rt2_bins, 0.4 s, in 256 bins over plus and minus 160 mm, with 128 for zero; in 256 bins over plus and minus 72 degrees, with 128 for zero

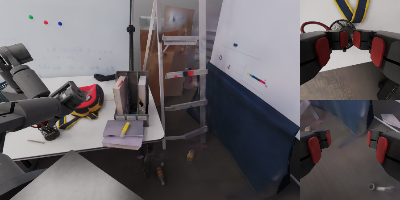R 713 -415 -215, 76 -1 -65, -1 -100 0, 106. L 344 871 117, 15 20 -97, 37 -92 -14, 14. Base. Head 31 35. Camera 123 27 731, 70 42 -57, 51 -86 0

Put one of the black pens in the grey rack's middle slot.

0 128 128 128 128 128 128 0 128 128 128 128 128 128 255 128 128 128 128 128
